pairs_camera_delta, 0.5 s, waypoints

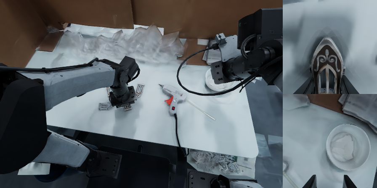R 274 -76 446, 18 -7 98, 95 -23 -19, 31. L -68 46 588, 7 46 89, 96 -27 6, 31. Camera 556, -9 -44 -89

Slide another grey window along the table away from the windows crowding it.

R: position x=+0 y=+0 z=+0 rotation rx=+0.1 ry=+0.0 rz=+0.0 grip=+1 | L: position x=+1 y=-2 z=-2 rotation rx=+0.2 ry=+0.0 rz=-0.2 grip=-10
